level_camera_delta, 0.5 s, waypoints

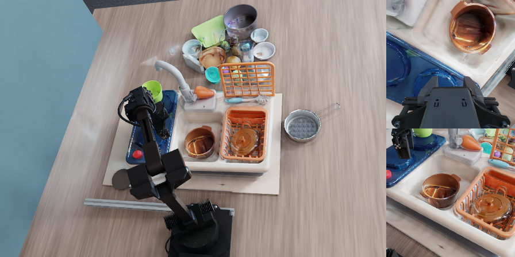R -293 807 484, 3 100 -4, 42 -5 -90, 38. Camera 976, -22 84 50, 97 25 0

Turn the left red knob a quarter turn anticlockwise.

R426501463505504503501
